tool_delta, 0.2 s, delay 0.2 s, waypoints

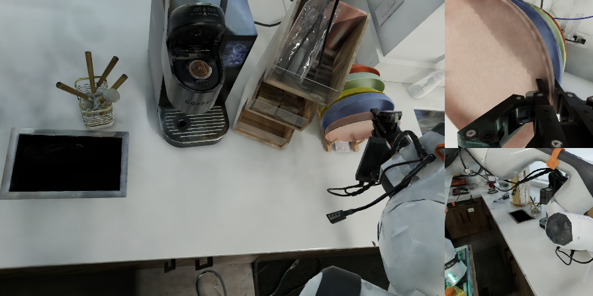R 595 660 431, 2 42 91, -24 -88 41, 12. Camera 864, 23 89 39, 97 -25 0

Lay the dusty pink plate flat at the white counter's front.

R498507476487498500488
